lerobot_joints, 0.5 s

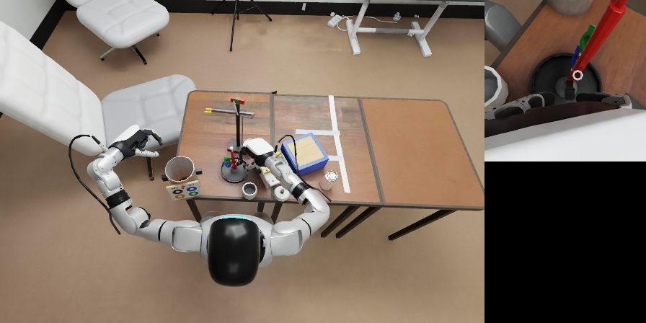R joints -31 -46 57 4 -8 5 7, 376 -8 76, -15 61 -78, 89 43 17, 25, tips -19 116 169, -20 152 173, -20 111 95, -39 113 88, -57 125 83. L joints -15 71 22 26 -7 -2 -72, 319 288 264, 4 -77 -64, 100 2 4, 26, tips 5 115 170, 5 154 172, 13 112 98, 34 115 95, 53 125 92. Camera -173 -20 1067, 49 1 -87, 4 -100 0
{"right_j1.pos": -31.2, "right_j2.pos": -46.2, "right_j3.pos": 56.7, "right_j4.pos": 3.9, "right_j5.pos": -7.9, "right_j6.pos": 5.1, "right_j7.pos": 6.6, "right_grip.pos": 24, "right_thumb_x.pos": -19.5, "right_thumb_y.pos": 115.9, "right_thumb_z.pos": 168.8, "right_index_x.pos": -20.5, "right_index_y.pos": 152.1, "right_index_z.pos": 172.9, "right_middle_x.pos": -19.9, "right_middle_y.pos": 111.3, "right_middle_z.pos": 94.5, "right_ring_x.pos": -39.5, "right_ring_y.pos": 113.5, "right_ring_z.pos": 88.4, "right_little_x.pos": -57.4, "right_little_y.pos": 124.9, "right_little_z.pos": 83.4, "left_j1.pos": -14.6, "left_j2.pos": 70.7, "left_j3.pos": 21.8, "left_j4.pos": 26.3, "left_j5.pos": -6.8, "left_j6.pos": -2.3, "left_j7.pos": -71.5, "left_grip.pos": 25, "left_thumb_x.pos": 5.2, "left_thumb_y.pos": 115.2, "left_thumb_z.pos": 169.7, "left_index_x.pos": 5.1, "left_index_y.pos": 154.2, "left_index_z.pos": 172.0, "left_middle_x.pos": 13.4, "left_middle_y.pos": 112.2, "left_middle_z.pos": 97.6, "left_ring_x.pos": 33.7, "left_ring_y.pos": 114.5, "left_ring_z.pos": 94.8, "left_little_x.pos": 53.0, "left_little_y.pos": 124.6, "left_little_z.pos": 92.0}

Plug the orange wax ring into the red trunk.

{"right_j1.pos": -25.8, "right_j2.pos": -58.8, "right_j3.pos": 50.6, "right_j4.pos": -8.1, "right_j5.pos": -4.1, "right_j6.pos": 5.6, "right_j7.pos": 4.2, "right_grip.pos": 43, "right_thumb_x.pos": -19.8, "right_thumb_y.pos": 110.5, "right_thumb_z.pos": 170.8, "right_index_x.pos": -20.7, "right_index_y.pos": 157.7, "right_index_z.pos": 174.9, "right_middle_x.pos": -19.8, "right_middle_y.pos": 111.3, "right_middle_z.pos": 94.5, "right_ring_x.pos": -39.5, "right_ring_y.pos": 113.5, "right_ring_z.pos": 88.4, "right_little_x.pos": -57.4, "right_little_y.pos": 125.0, "right_little_z.pos": 83.3, "left_j1.pos": -14.6, "left_j2.pos": 70.7, "left_j3.pos": 21.8, "left_j4.pos": 26.3, "left_j5.pos": -6.8, "left_j6.pos": -2.3, "left_j7.pos": -71.5, "left_grip.pos": 29, "left_thumb_x.pos": 5.2, "left_thumb_y.pos": 116.0, "left_thumb_z.pos": 169.4, "left_index_x.pos": 5.1, "left_index_y.pos": 153.5, "left_index_z.pos": 171.8, "left_middle_x.pos": 13.4, "left_middle_y.pos": 112.3, "left_middle_z.pos": 97.6, "left_ring_x.pos": 33.7, "left_ring_y.pos": 114.6, "left_ring_z.pos": 94.7, "left_little_x.pos": 53.0, "left_little_y.pos": 124.6, "left_little_z.pos": 92.0}
